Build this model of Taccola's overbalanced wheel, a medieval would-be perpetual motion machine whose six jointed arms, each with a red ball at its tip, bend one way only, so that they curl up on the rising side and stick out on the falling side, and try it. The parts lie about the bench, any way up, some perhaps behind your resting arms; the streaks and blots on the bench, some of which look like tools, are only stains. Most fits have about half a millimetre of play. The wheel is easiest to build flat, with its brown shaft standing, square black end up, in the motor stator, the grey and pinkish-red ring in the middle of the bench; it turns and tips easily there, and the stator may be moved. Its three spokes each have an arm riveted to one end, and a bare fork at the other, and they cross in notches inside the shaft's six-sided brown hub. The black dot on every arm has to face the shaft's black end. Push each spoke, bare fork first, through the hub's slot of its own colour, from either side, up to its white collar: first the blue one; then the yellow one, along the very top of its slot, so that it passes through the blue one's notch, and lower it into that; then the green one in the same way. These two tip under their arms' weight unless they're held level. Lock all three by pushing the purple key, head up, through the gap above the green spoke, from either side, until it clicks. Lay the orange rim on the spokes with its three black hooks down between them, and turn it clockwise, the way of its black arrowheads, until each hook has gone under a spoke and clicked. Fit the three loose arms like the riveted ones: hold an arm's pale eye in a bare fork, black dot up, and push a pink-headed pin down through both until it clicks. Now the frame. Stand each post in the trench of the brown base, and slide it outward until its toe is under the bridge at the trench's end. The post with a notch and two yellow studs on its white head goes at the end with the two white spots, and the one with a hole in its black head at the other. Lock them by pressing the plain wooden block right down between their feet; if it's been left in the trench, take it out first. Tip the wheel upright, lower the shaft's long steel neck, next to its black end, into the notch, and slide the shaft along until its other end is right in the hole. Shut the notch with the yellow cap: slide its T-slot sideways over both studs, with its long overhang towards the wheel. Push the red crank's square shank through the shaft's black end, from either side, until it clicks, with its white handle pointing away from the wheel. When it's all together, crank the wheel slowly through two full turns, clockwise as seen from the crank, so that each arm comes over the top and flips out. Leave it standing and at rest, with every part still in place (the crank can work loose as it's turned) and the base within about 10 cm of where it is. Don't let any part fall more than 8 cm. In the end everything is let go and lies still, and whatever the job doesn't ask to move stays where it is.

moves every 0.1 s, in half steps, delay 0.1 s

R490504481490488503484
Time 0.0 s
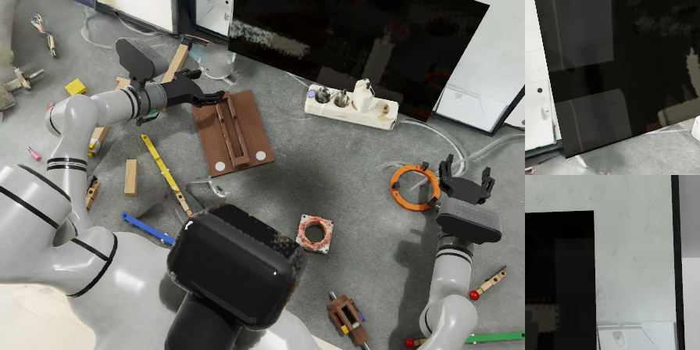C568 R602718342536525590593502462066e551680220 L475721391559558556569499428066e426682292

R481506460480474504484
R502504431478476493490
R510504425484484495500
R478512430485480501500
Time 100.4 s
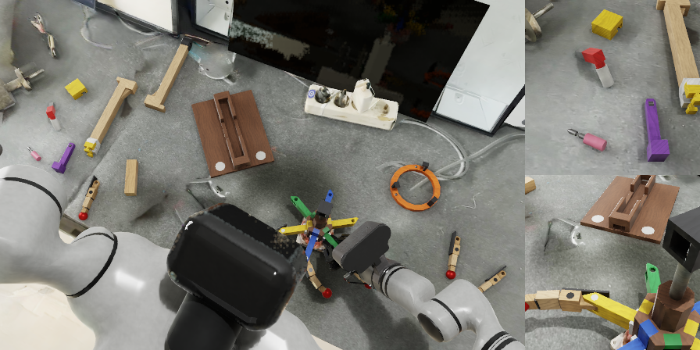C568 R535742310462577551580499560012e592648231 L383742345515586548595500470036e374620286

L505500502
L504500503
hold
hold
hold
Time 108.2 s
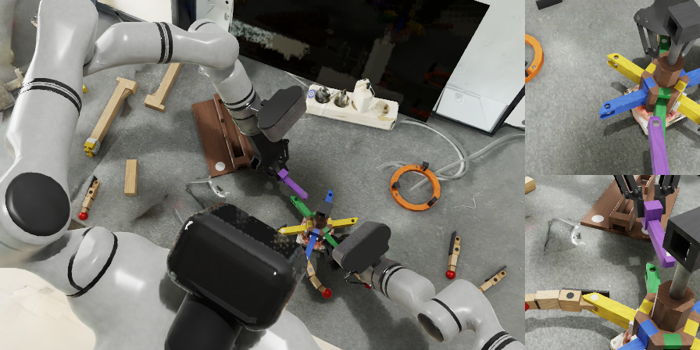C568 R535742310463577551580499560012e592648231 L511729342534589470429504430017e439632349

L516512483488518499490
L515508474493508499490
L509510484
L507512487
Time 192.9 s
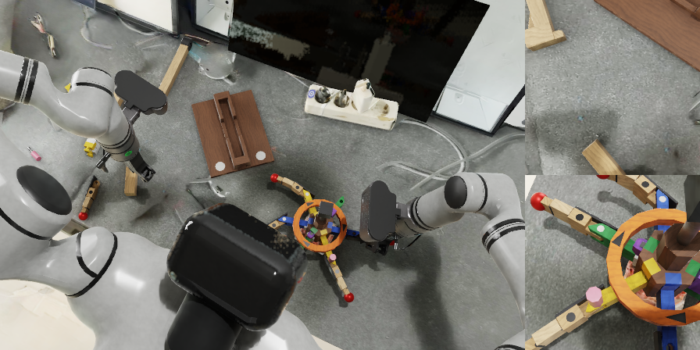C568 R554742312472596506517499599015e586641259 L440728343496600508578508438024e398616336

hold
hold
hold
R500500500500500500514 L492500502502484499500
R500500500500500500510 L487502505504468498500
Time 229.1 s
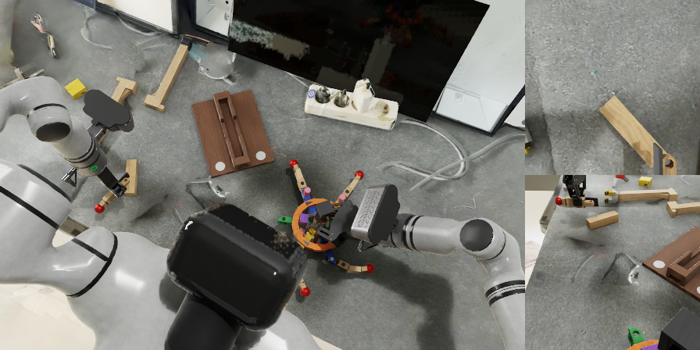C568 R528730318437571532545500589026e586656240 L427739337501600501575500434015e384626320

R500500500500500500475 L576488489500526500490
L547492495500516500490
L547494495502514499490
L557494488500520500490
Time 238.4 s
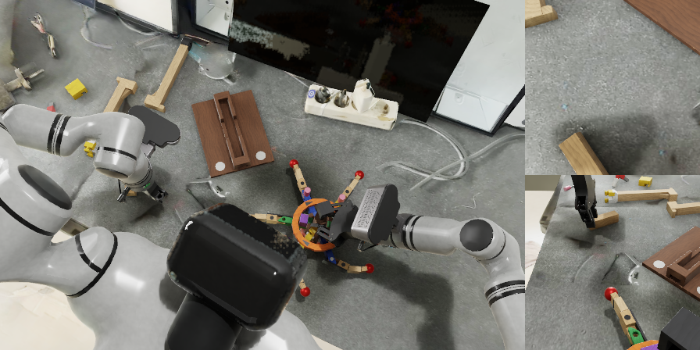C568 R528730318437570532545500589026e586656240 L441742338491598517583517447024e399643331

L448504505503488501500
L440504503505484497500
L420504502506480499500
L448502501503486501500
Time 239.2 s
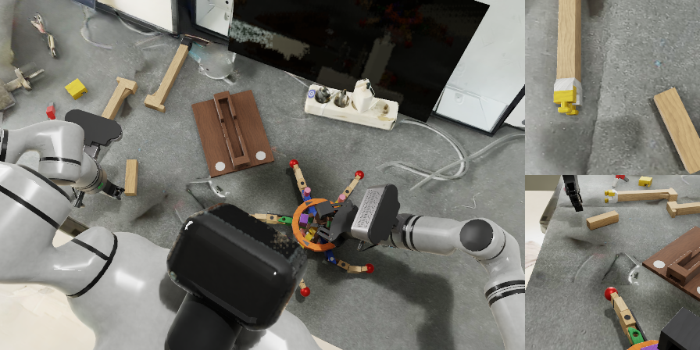C568 R528730318437570532545500589026e586656240 L418743338489597520593518468024e383632316

L449492493504484500500
L441486491507478496500
L429486486505476497500
L430488488507474496500
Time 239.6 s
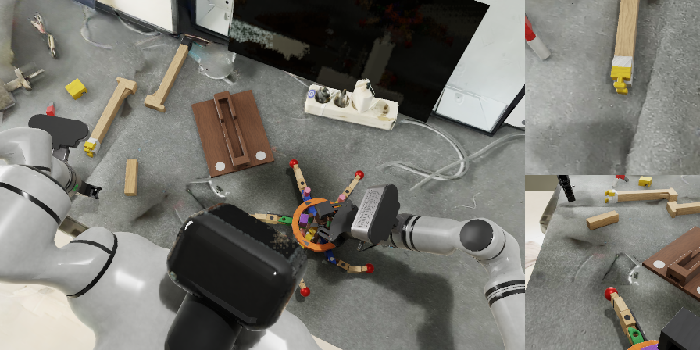C568 R528730318437570532545500589026e586656240 L408742338487597522596517480024e379626309

L426490492510470497500
L442494490506478499500
L444502498505478497500
L440506507509472495500
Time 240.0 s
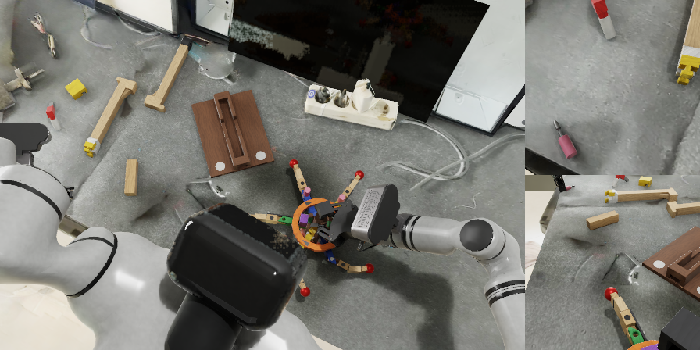C568 R528730318437570532545500589026e586656240 L394740336486596525599514501024e375619299

L446504501505478497500
L462506497504480495500
L463504504507478496500
L464506501507478496500
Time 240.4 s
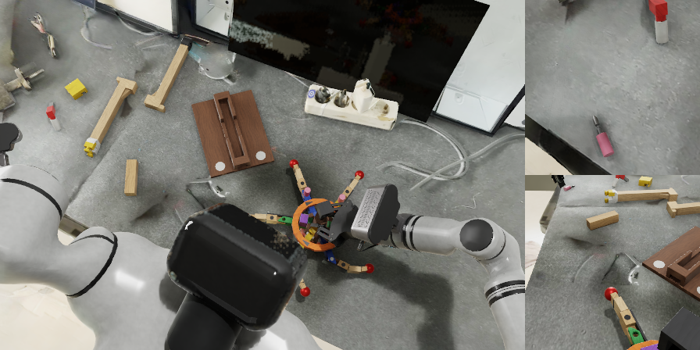C568 R528730318437570532545500589026e586656240 L384741337484595527598511518024e375618294

L482504500504486495500
L484504500504486495500
L483504502505484497500
L483504498505484497500
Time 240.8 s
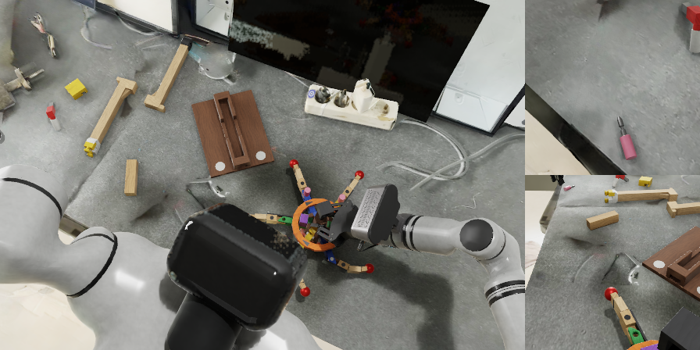C568 R528730318437570532545500589026e586656240 L379742338483594529595508530024e374619290

L487502500504486495500
L486502499503488496500
L488502502507480496500
L488502502511472494500
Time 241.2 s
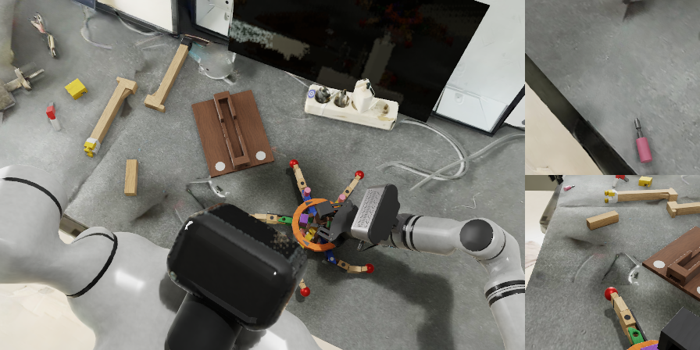C568 R528730318437570532545500589026e586656240 L376742338482593531591504541024e374620287

L491504496506480494500
L494502494503492496500
hold
hold
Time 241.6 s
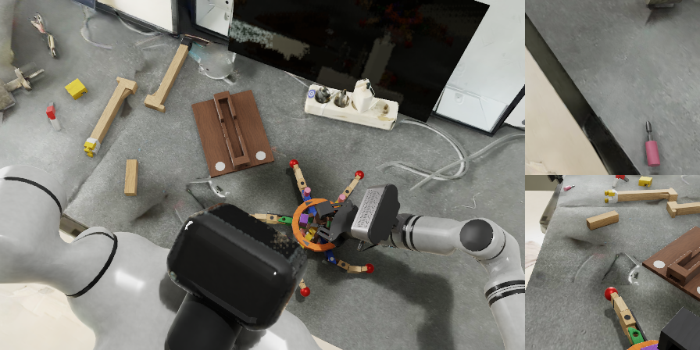C568 R528730318437570532545500589026e586656240 L375743338481593532586500551024e374622283

hold
hold
L492512518498498501500
L483522532498496501500
L489520538500496500500
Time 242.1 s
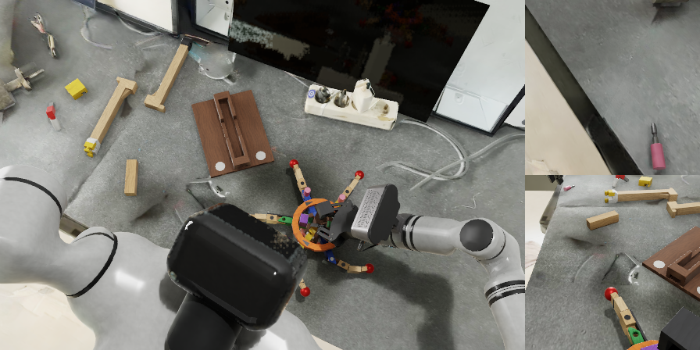C568 R528730318437570532545500589026e586656240 L373744340480593531585500552024e374623285

L492516527
L498518517
L498518510
L502518508
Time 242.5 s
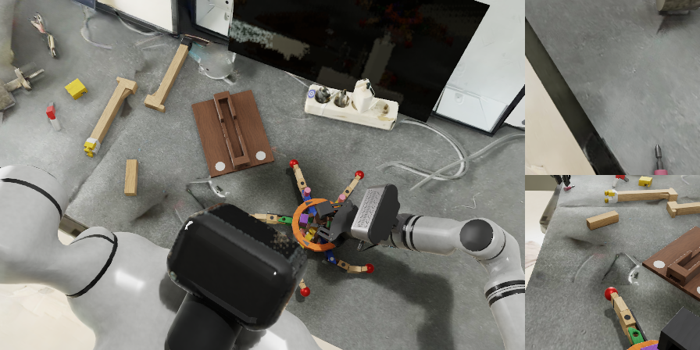C568 R528730318437570532545500589026e586656240 L370748345480593531585501553024e375626290

L501516506
L501514506
L500512504
L500510504
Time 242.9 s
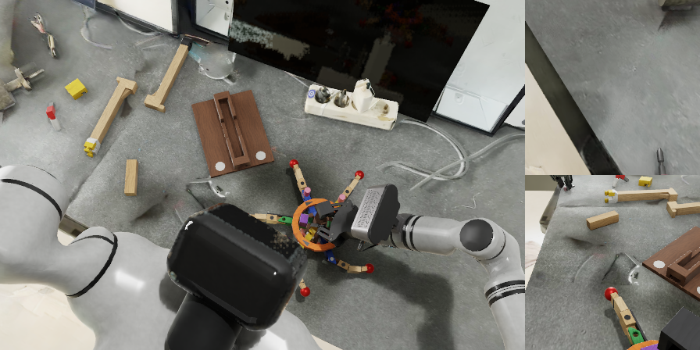C568 R528730318437570532545500589026e586656240 L370751346480593531585501553024e375629291

L502510504
L503506501499498498476
L503504501499498498476
L501500502500500500488
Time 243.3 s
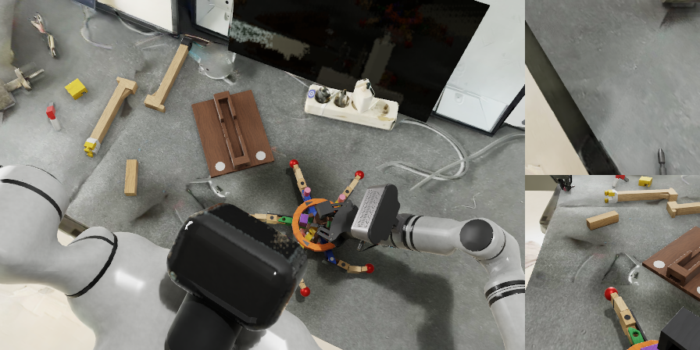C568 R528730318437570532545500589026e586656240 L370752346480593531584500554012e376630292

L500500500500502500490
L502500499500502500490
L502500499500500500490
hold
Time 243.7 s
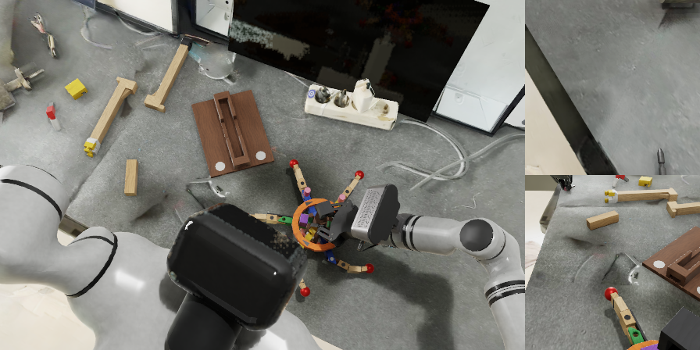C568 R528730318437570532545500589026e586656240 L370752347480593531584500554011e375630292

hold
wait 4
L502474499
L504448498502496499490
L520446496503490501490
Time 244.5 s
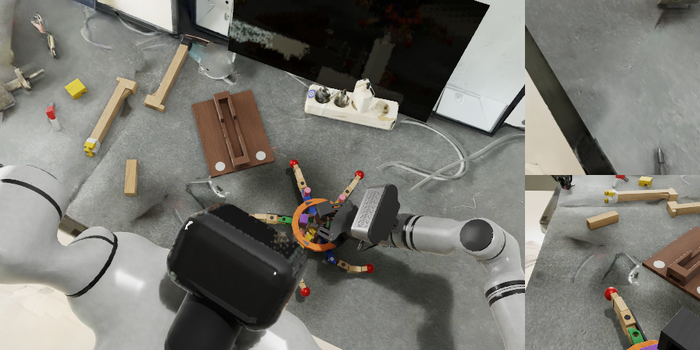C568 R528730318437570532545500589026e586656240 L372749346481593531584499554011e375629291

L543460486503486501490
L560468486504486498490
L535482488502490499490
L538486491499494498490
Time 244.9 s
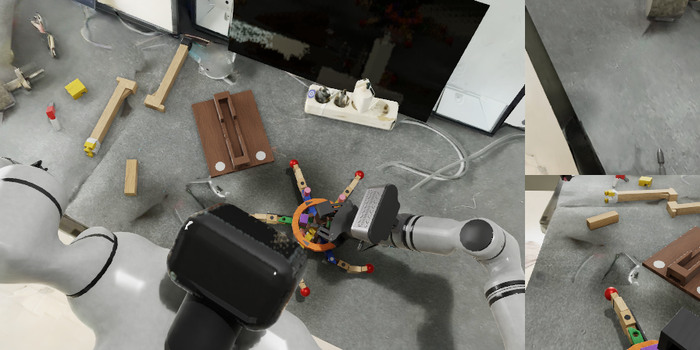C568 R528730318437570532545500589026e586656240 L380741345479592532578497562011e375626288

L553484490500492496490
L574482494501494493490
L546490496
L548500506500496496490
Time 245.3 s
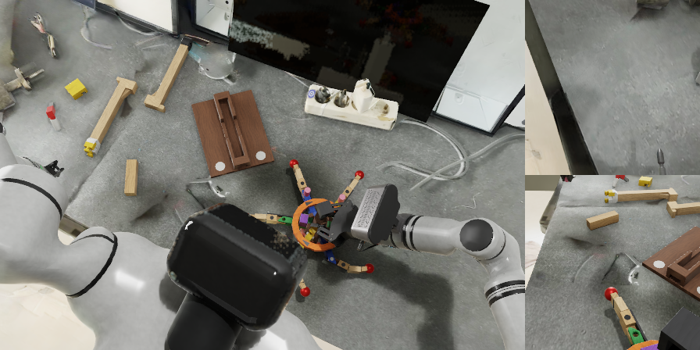C568 R528730318437570532545500589026e586656240 L391738343480593530575495566011e375630288

L559506509498492492490
L580508514499494489490
L553506510499496494490
L555506509498498492490
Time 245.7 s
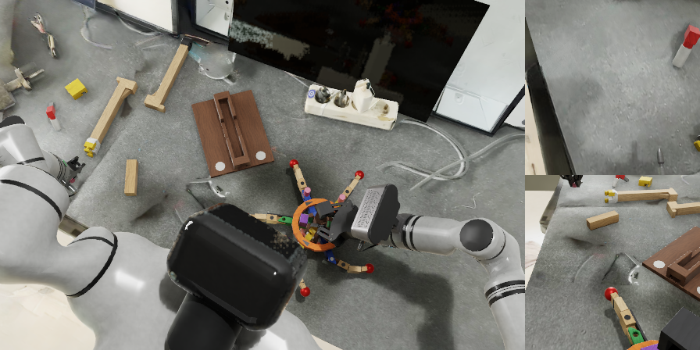C568 R528730318437570532545500589026e586656240 L402738345483594529571492570011e377637293

L563506507496496493490
L576506511495496491490
L557504508496498493490
L554500507498498492490
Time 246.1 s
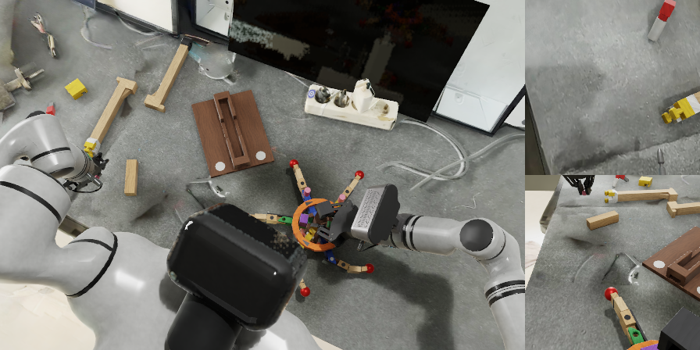C568 R528730318437570532545500589026e586656240 L414739346487596526569490572011e381645300

L564498504496496493490
L578498506495498491490
L557498506498500492490
L553494501498498492490
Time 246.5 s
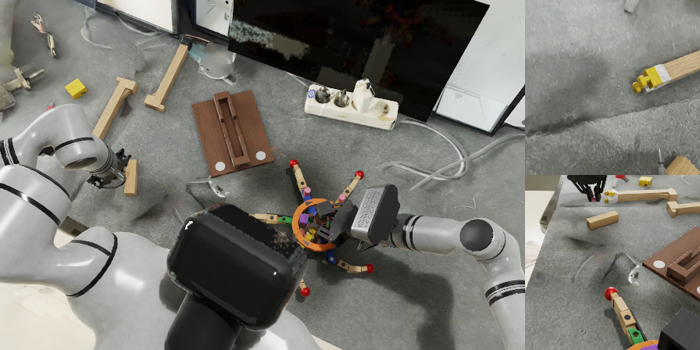C568 R528730318437570532545500589026e586656240 L426739347491597524567488574011e386651306

L563490498495498491490
L580488498493500488490
L554492499495500491490
L552490495496498493490
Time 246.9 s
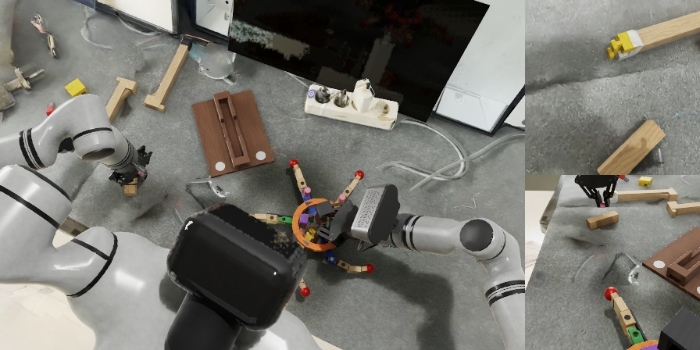C568 R528730318437570532545500589026e586656240 L439737347497598521564486575011e392655312

L562486492494496492490
L578482490492500486490
L551488493495500491490
L548488488494498492490
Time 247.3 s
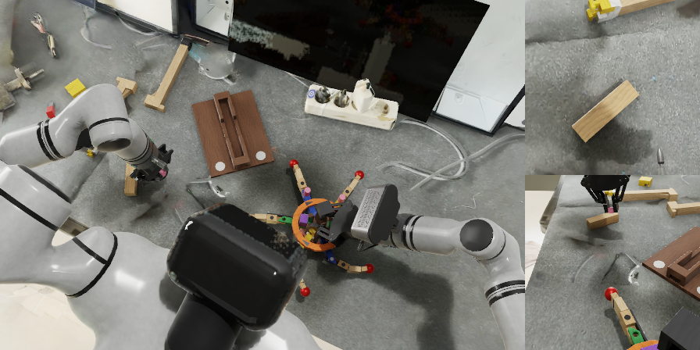C568 R528730318437570532545500589026e586656240 L451734346503599517562485577011e398658317

L561482483491498487490
L571480480492500484490
L547486486494500489490
L547484482492500489490
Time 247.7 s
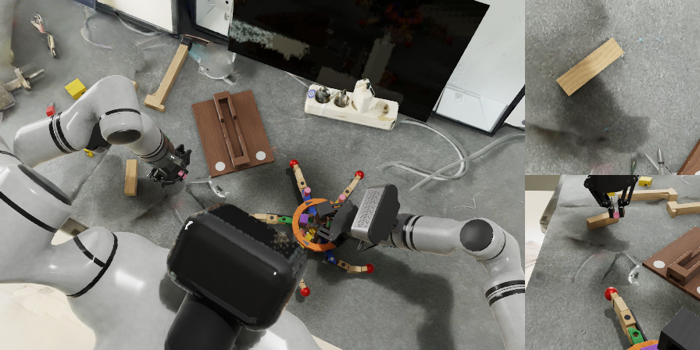C568 R528730318437570532545500589026e586656240 L462731343511599512559484579011e403660320

L557480474490498485490
L567478469488498482490
L547484477491500487490
L544484476490500485490
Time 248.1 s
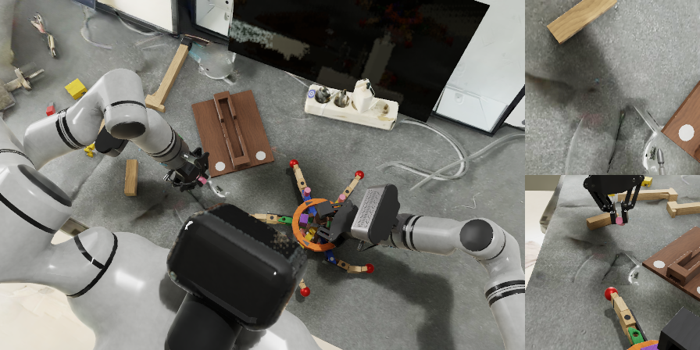C568 R528730318437570532545500589026e586656240 L473727338521598505556483581011e407662322

L553482467485498481490
L560480459484498479490
L559480457483498477490
L561478456482498475490
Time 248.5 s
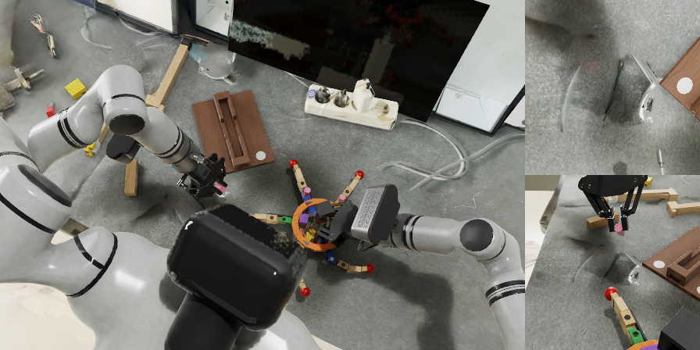C568 R528730318437570532545500589026e586656240 L483723331534594496553484583011e408664321

L548482463484498479490
L555488471481498476490
L565492477476498472490
L544494485483498482490
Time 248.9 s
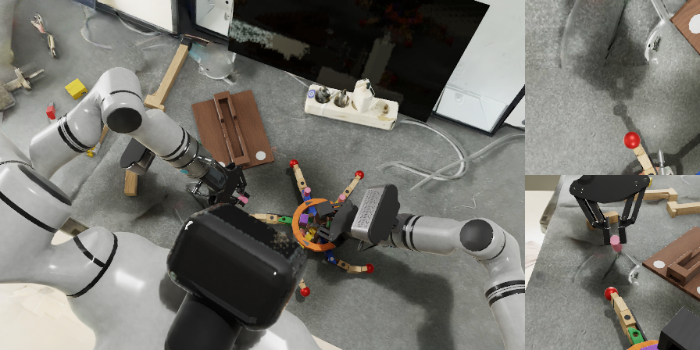C568 R528730318437570532545500589026e586656240 L495720324550585485550486586011e409667317

L542496489483498482490
L557498488479498473490
L560500489472496469490
L552502488471498472490
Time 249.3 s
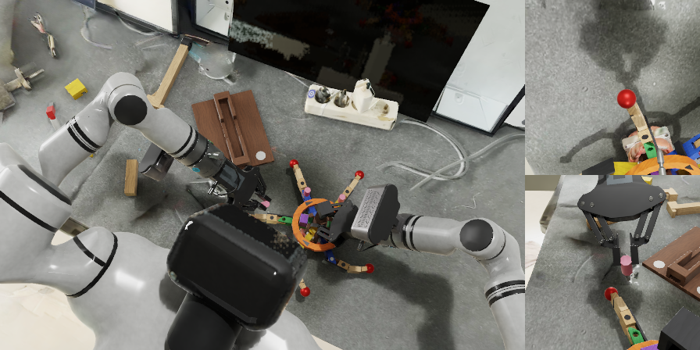C568 R528730318437570532545500589026e586656240 L505720322563573474547490588011e411670313

L531500495483498484490
L524502494482498483490
L525508496476498477490
L518508495481496485490
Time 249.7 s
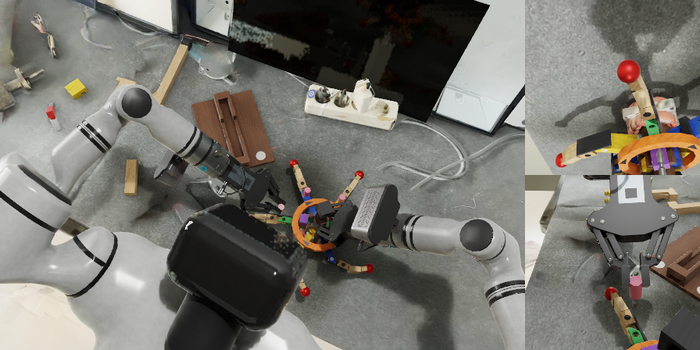C568 R528730318437570532545500589026e586656240 L511721321573558465546497589011e414673311

L510508497492498493490
L504512500
L503516501
L504514500
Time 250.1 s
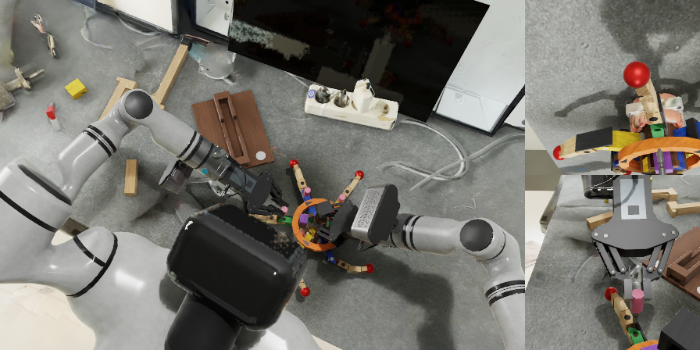C568 R528730318437570532545500589026e586656240 L513723320577552462544500590011e416674310

L502514499499500498490
L502514499
L502512499
L502504499
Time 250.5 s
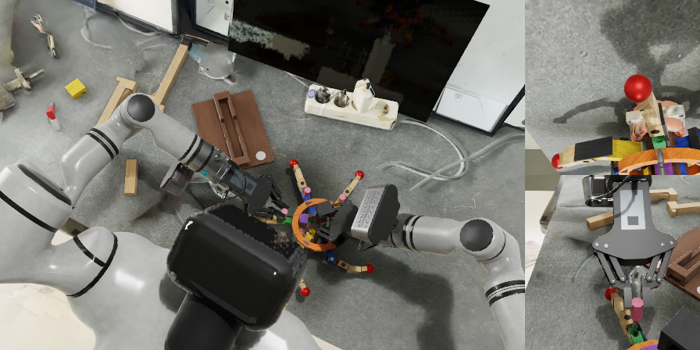C568 R528730318437570532545500589026e586656240 L513726320577551462544500590011e417675310

hold
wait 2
L503502501498502496504
L502504504497502495500
L501508502
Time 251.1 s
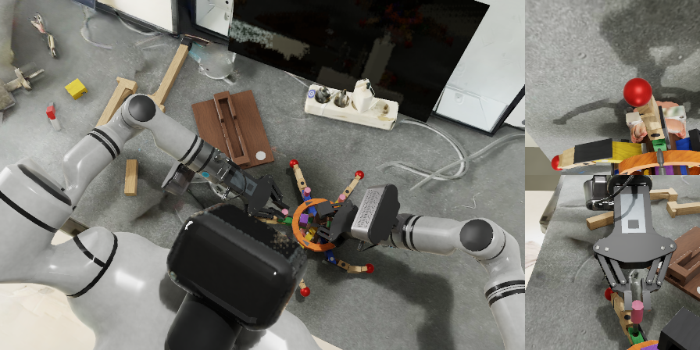C568 R528730318437570532545500589026e586656240 L513727320577550461545500589011e418675310

L500510500
L500510500
L500512500499500498500
L500514500
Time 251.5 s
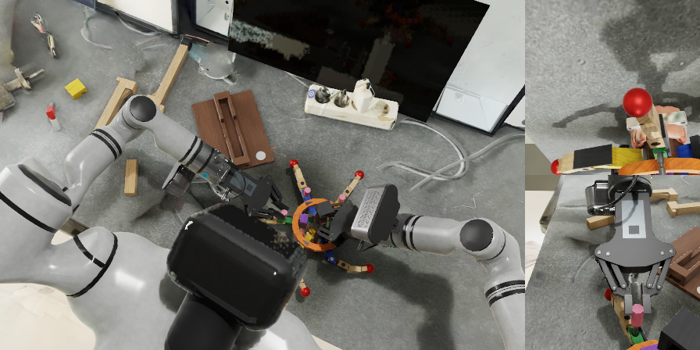C568 R528730318437570532545500589026e586656240 L513729320578549461545500589012e419675310

L500512500499500498500
L498510501
L498512501499500498500
L498512501
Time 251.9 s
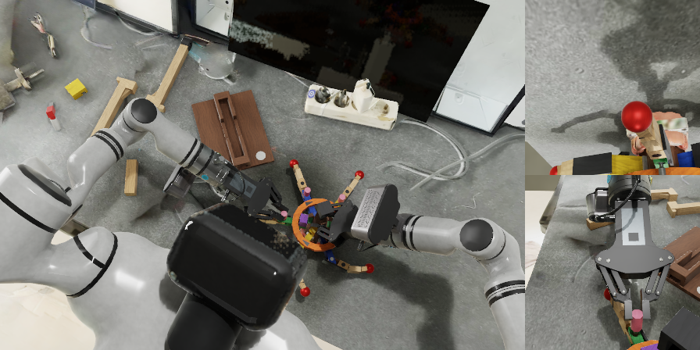C568 R528730318437570532545500589026e586656240 L513731321579547460545500589012e420675311

L498514501
L498514501501500497500
L497514499
L497508499
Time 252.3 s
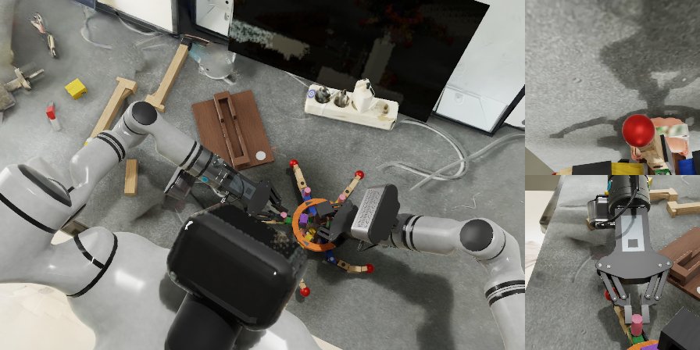C568 R528730318437570532545500589026e586656240 L513733321579546460545499589011e421676311

L498504501
L498504501
L498504501
L498504501
L498504501
L497504499
L497502499
hold
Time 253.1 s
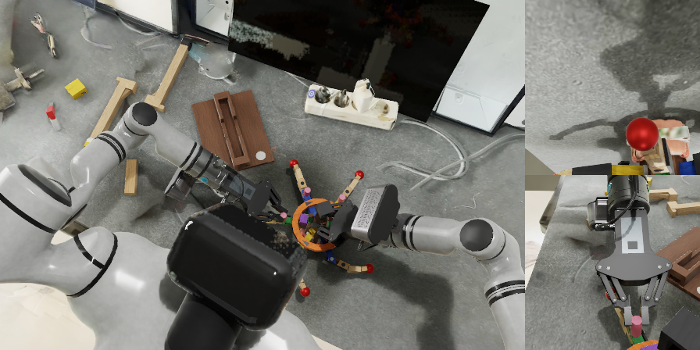C568 R528730318437570532545500589026e586656240 L513734321580546460545499589012e422676311

L498502501
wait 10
L500500500
L500500500500500500514
L500500500500500500508
